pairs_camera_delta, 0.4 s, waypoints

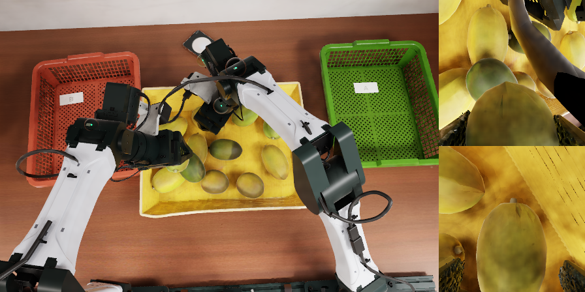R -22 -77 913, -33 26 91, 49 -78 40, 73. L -92 19 778, 51 14 85, 86 -14 -49, 57. Camera 898, -1 -35 -94

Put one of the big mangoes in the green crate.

R: position x=-3 y=+13 z=+24 rotation rx=-2.1 ry=-0.6 rz=+0.5 grip=-1 | L: position x=+0 y=+0 z=+0 rotation rx=-0.1 ry=+0.0 rz=+0.1 grip=-5
